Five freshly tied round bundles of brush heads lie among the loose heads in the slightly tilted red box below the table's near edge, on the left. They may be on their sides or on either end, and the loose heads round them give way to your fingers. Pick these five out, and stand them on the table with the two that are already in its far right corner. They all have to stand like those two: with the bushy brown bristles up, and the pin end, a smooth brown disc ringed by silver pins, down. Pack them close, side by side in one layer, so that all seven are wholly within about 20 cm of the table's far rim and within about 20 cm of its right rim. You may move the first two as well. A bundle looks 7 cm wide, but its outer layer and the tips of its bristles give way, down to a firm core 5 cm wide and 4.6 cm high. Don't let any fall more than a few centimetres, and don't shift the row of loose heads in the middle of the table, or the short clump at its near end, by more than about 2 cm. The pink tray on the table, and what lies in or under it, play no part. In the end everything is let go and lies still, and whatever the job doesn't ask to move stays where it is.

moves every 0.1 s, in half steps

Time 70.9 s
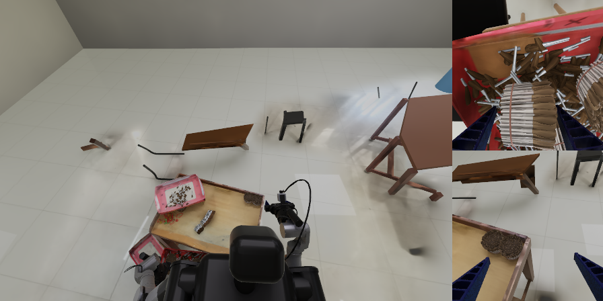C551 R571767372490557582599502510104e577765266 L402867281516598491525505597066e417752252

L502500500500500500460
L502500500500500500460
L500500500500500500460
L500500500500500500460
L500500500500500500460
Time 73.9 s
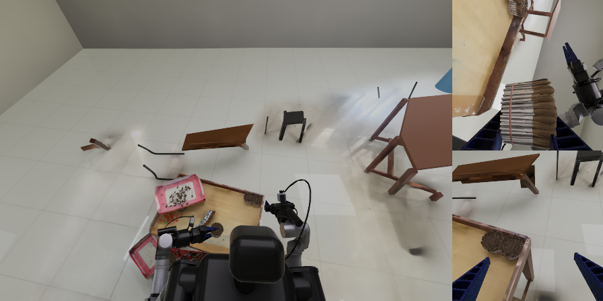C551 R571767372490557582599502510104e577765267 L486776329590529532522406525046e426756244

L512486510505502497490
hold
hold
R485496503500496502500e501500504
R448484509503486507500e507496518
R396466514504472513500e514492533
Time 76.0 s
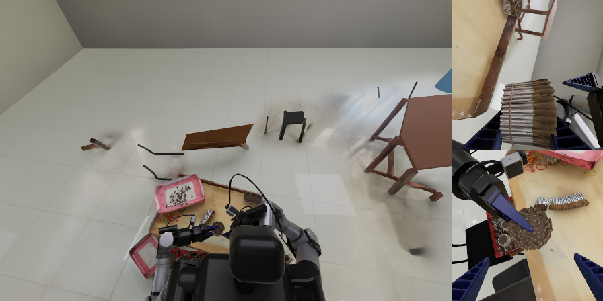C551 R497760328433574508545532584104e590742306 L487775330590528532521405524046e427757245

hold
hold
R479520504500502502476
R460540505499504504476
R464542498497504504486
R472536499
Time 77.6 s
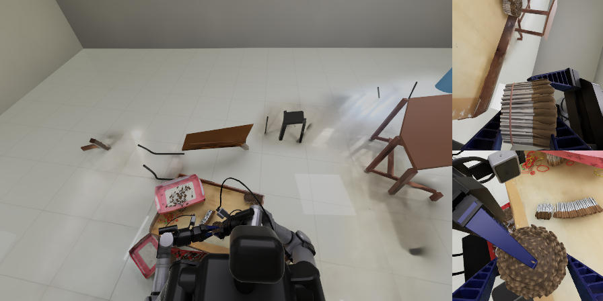C551 R483773330432572509546533582080e583747303 L487775330590528532521405524046e427757245

R494506499
R498504498
hold
hold
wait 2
R500500500500500500460
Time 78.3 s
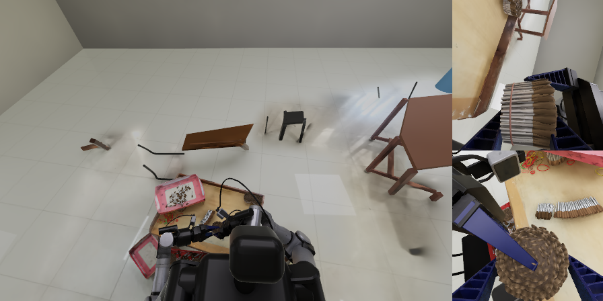C551 R483774330432573509546533582073e583748303 L487775330590528532521405524046e427757245

R500500500500500500460
R498500500500500500460
R498498500500500500460
R498498500500498500460
R500500500500498500460
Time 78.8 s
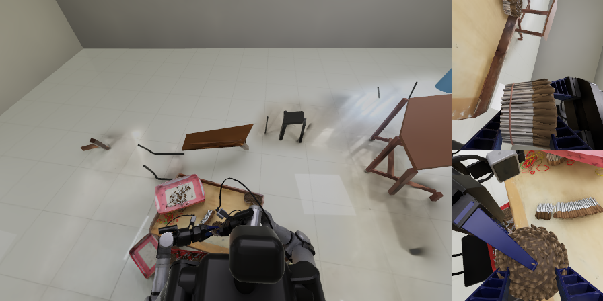C551 R483774330432573509546533582047e583748303 L487775330590528532521405524046e427757245

hold
hold
hold
R500498498 L500500498500500500540
L500500498500500500540
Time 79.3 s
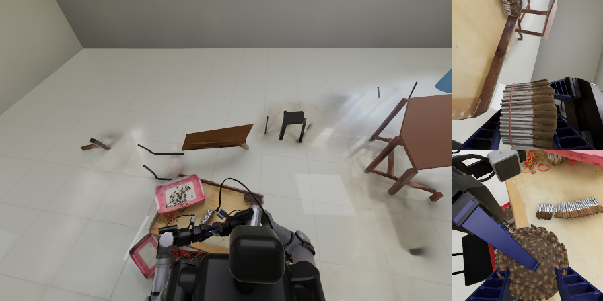C551 R483774330432573509546533583047e583748303 L487775330590528532521405524060e426757245

L500500500500500500539
L500500500500500500519
R509506518502504498490 L479496492
R518512534503506496490 L456492484
R523514543503508494490 L447512480493500505500
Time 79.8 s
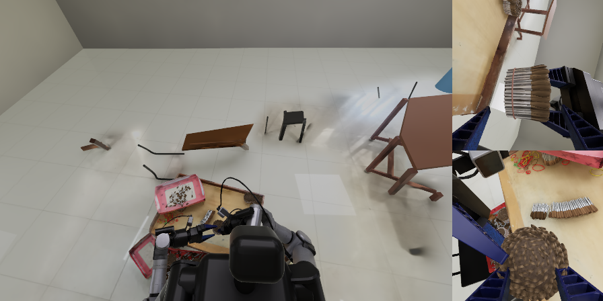C551 R485776333433574511548531582047e584747303 L482774328590529532522405524089e425755244

R521512542503508494490 L451528479486500508500
R521512542503506496490 L457538478484500509500
R521514542503506496490 L461542479486500512500
R521514540503508496490 L463546479486500512500
R521512540505508495490 L463546479484500511500
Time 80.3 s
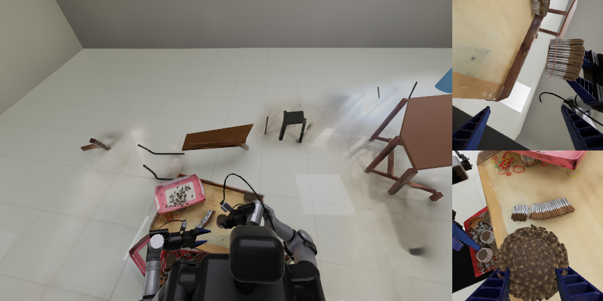C551 R490779343437576517554527580047e585746304 L472784322587540527530411535089e420752243

R523512543503506494490 L463546479484500511500
R521512542503506496490 L463546477484500511500
R523512543503508496490 L463546477484500511500
R523512541503508494490 L463546477484500511500
R521512542503506494490 L465546477483500513500
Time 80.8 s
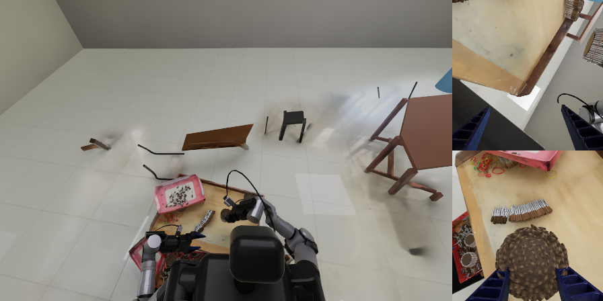C551 R496782353441578522559523578047e586744306 L463795317582553521539421547089e416749243

R521512542505506497490 L466546476483500513500
R523512543503508496490 L465546477486500512500
R523514541503508494490 L463546477486498512500
R523512543503506494490 L465546477486498512500
R521512540503506496490 L466546476485498514500
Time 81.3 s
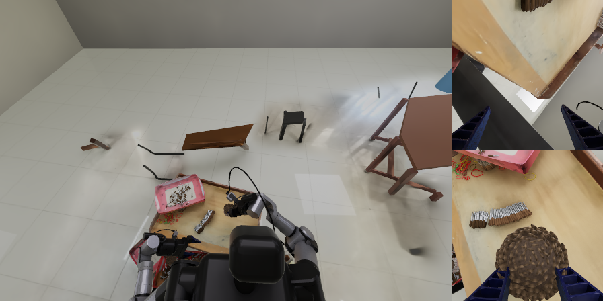C551 R501786363446580527563518575047e586742308 L454807312576564514547432557089e413747244

R523512543503508496490 L463546477485498514500
R523514543503506494490 L463544477485498514500
R523512543505506495490 L465544479485498514500
R521512540505508497490 L467544482485496514500
R521512540503508496490 L465544481487496514500
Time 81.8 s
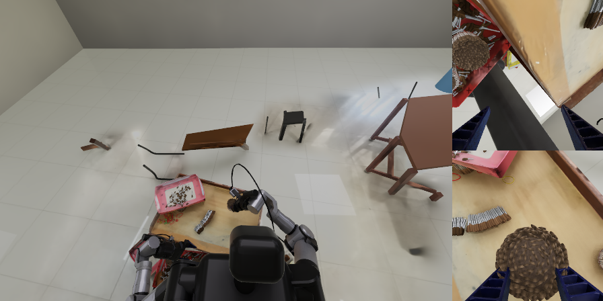C551 R506789373450581532568513572047e586741309 L445818306567574507553446566089e411745245

R523512541503506496490 L465544481487496516500
R521512540503506496490 L465544481487496518500
R521514540503506494490 L467544482487496518500
R519512542503506494490 L465546481487494518500
R519512540503506496490 L465546481487494518500
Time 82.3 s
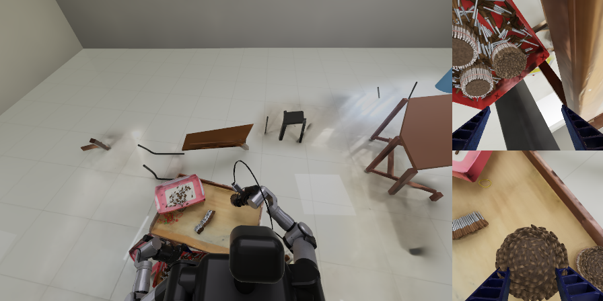C551 R512792383455582536572509569047e584738312 L436830301554584500557464574089e411745246

R521514538503508496490 L465544479486492520500
R523512541503508494490 L467544482486492522500
R519512540503506494490 L467544482486494522500
R519512540503506496490 L467544482486494522500
R520512536503506496490 L471540482486492520500
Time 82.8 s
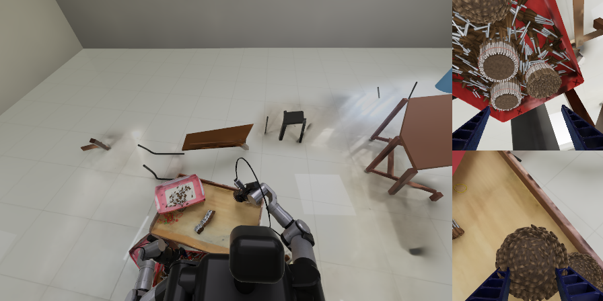C551 R517796393461583541576504565047e581736314 L427841296537592491557485581089e411746248

R517510531503506496490 L476534486489494516500
R512508524 L481528491492496513500
R508504514 L489516496497496508500
R506502511502502498490 L492514497497498508500
R506502513 L489516494495498507500
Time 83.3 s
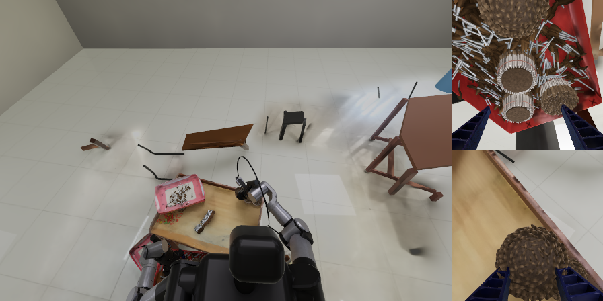C551 R519797398463583543577502564047e579735315 L423846293529595487555495583089e412747250

R506504513500502498490 L493514495495498507500
R504504511 L491512496497498506500
R501502508 L494510497499498504500
R503502507502502500490 L494510499497498504500
R503502507 L496508497497498504500
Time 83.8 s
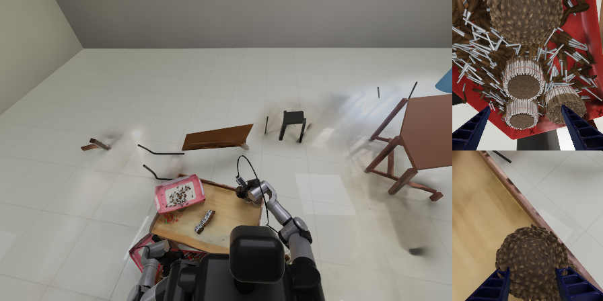C551 R521798400464583544578500563047e578734316 L421849292524596484553500585089e412748251

R503502507 L494508497497498506500
R505504505 L495508495
R501502504 L498504500
hold
hold
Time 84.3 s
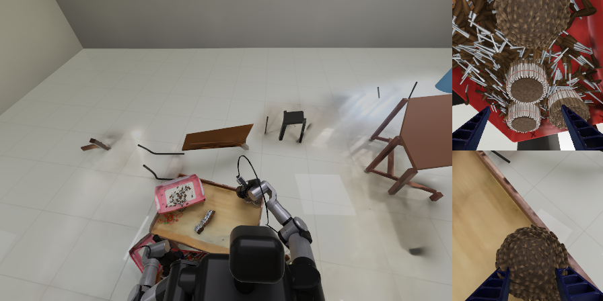C551 R522799401465583544578500562047e578734316 L420850291523596483553503585089e413748251

hold
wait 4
R498528498500504500490 L504516499500500502488
R498554498 L508528499500500502488
R503552492 L509522497500500500493
R507542495 L505526495
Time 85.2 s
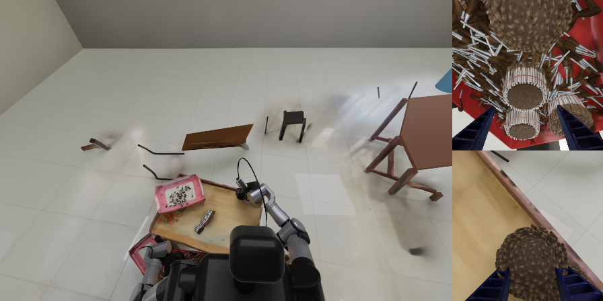C551 R521806401465582545579501561047e575736315 L421854292522596484553503585078e414750253

R504538499 L507534493
R503542496 L510534492
R505534497 L507526495
R503526496 L505522495
R503522496 L505518497
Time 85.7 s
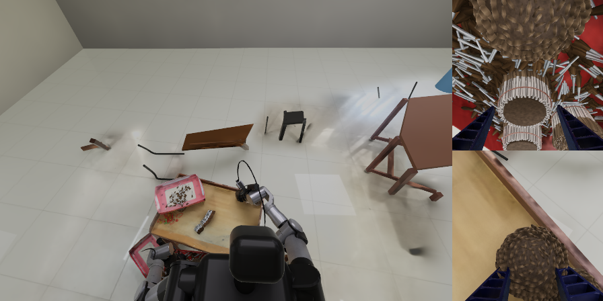C551 R521813402465582545579500561047e573737315 L423862290522596483553503585078e417753255

R503520496 L503514496
R503516496e501492504 L502510498
R503514496e501492506 L502510498
R506512501 L502510498
R504512501 L503510496
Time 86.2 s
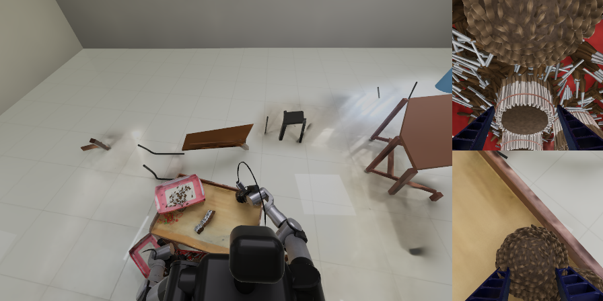C551 R521816401465582545579500561047e572737315 L423864290522596483553503585078e419754256

R500510500 L503508496
R500506500 L502504498
hold
hold
hold
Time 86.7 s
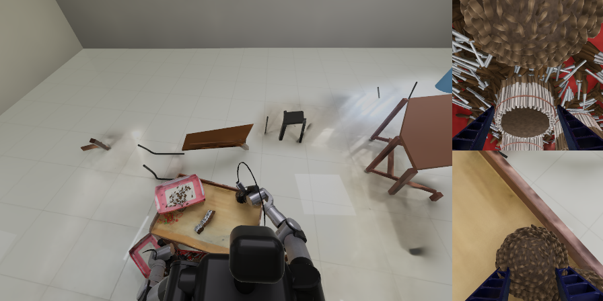C551 R521817401465582545579500561047e571737315 L424865289522596483553503585078e419754256

R500500498500500500514 L500502500500500500460
R500500498500500500514 L500502500500500500460
R502502498500500500513 L500500500500500500460
R504504499 L500500500500500500460
R504502499 L500500500500500500460
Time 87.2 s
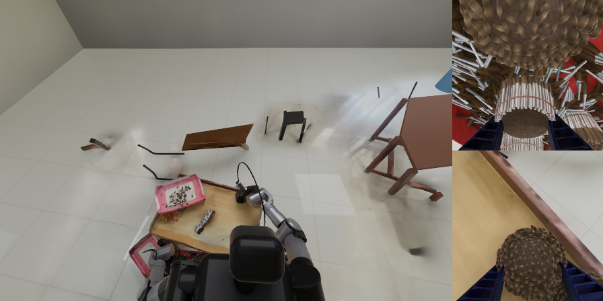C551 R521817401465582545579501561060e571737315 L424865289522596483553503585047e419754256

L500500500500500500460
hold
R500476500 L497454504498500498490
R500450500 L494408509496498497490
R498436502 L499406518494488491490
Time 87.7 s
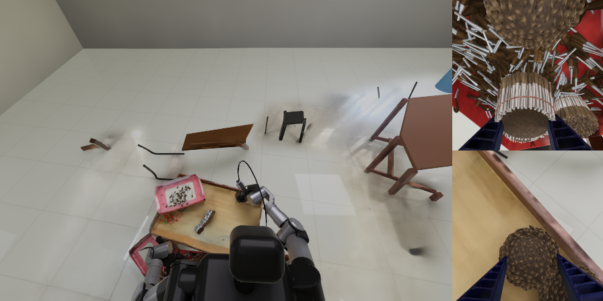C551 R522812401466583544580501561060e575736315 L423854290524595481551504586047e415751254

R494434499 L515426519489478482490
R490438490499502506500 L517440517484474479490
R487442481498504512500 L516446521484472479490
R485460471495504517500 L519448520484472479490
R484474465493504519500 L517448517484472479490
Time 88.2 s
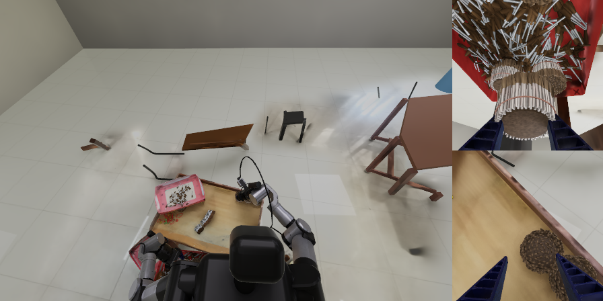C551 R519799396459581543581509558060e583736314 L429839295547585477530509595047e412749259

R483484460493504519500 L517448519484472479490
R482486462494506519500 L519448520484472479490
R483488460494506519500 L519448520484474479490e482484521
R483488460493504519500 L519448520484474479490e481480517
R484486463492506521500 L516450515483474481490
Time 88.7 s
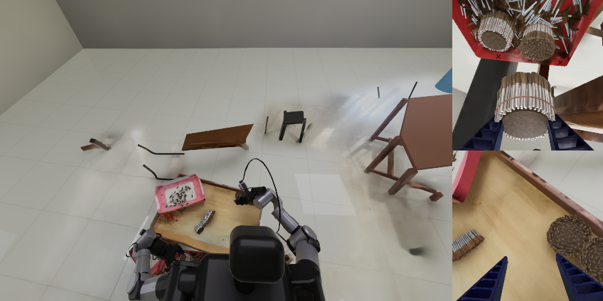C551 R515796386448575540580527553060e589741307 L435825299568570479509520598047e409746264

R484486463492506521500 L522450514482474478490
R485486461493506519500 L521450520484472479490
R482484462493506519500 L522452522484472477490e488488508
R482482462493504519500 L525454521482474476490e486486510
R484482463491504519500 L521460516480476478490
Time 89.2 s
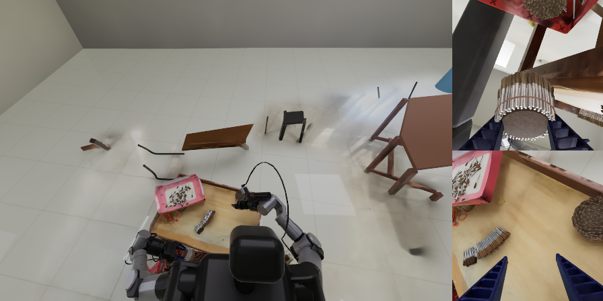C551 R510792376438569538577544546060e593746300 L441813304585552488492536593047e408744266

R484480463489506516500 L527460521482478476490
R484480463489506516500 L528462523482478476490
R485478461489504516500 L530462528484476475490
R487480461487504516500 L530462526482476474490e498498500
R486478463485504516500 L530464526482476474490e497496495
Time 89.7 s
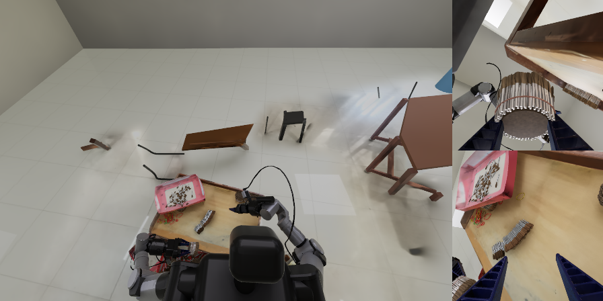C551 R506787366430563533571560537060e595749295 L449802312595530501483553583047e410746267

R486478463485504516500 L527472517480480476490
R486474465485502514500 L531468520480478474490
R486474463485502514500 L530464524482478474490
R486472465485502514500 L528464525484478475490
R488476465484502511500 L530464526483478472490e507506475
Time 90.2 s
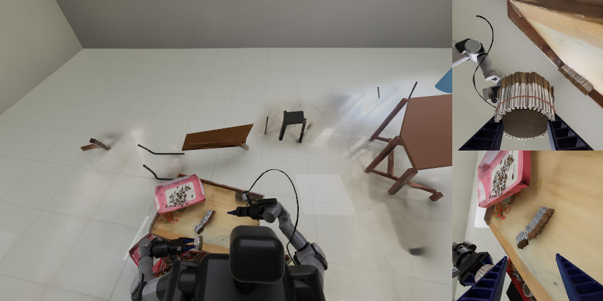C551 R502781356423558526564573526060e596751291 L457794318598508517482570569047e413749262

R488474467484502511500 L530464526483478472490e507504473
R486472465484500511500 L531470520482482474490
R486472465482500511500 L531466522485480473490
R486470467482502511500 L530464524485480471490
R486472467484502511500 L528464523485480471490
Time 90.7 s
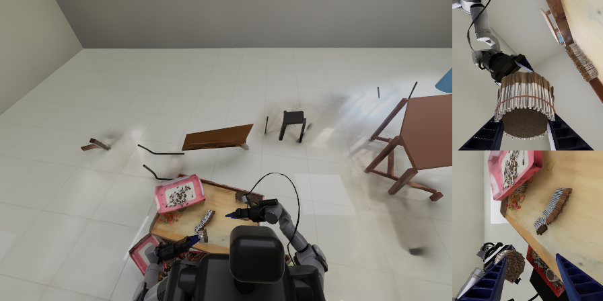C551 R499775349418555519557581514060e597751290 L464786324594490533489583555047e416752254

R486470467483500513500 L528464525485480471490
R486472467481500513500 L528462525485480471490
R487472469482500511500 L530462526485480471490
R486472467484500511500 L528462523487480471490
R486470467484500511500 L528464523487480471490
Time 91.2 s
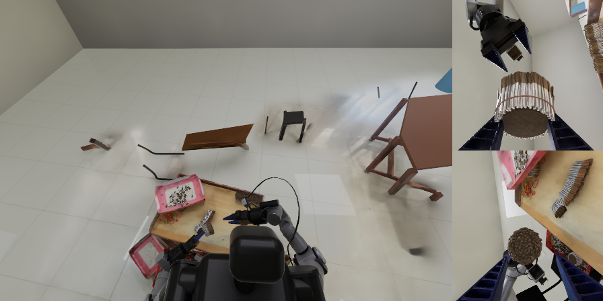C551 R496768340413548511549587500060e596753288 L471777331581473552503591542047e425755244

R486470465482500511500 L528464523485480471490
R488470467482500511500 L528462523485480471490
R491484480491500506500 L518476511491488482490
R497494493 L506490501499496494490
hold
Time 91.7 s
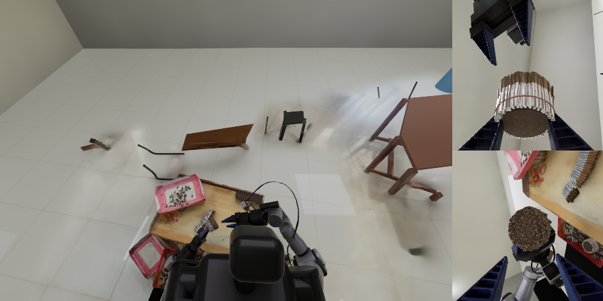C551 R493763334410543506543590490060e595754286 L476771335568465564515593535047e434757236

hold
hold
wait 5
R473512503504498499519
R448524505508496499519
R449522501508494501512
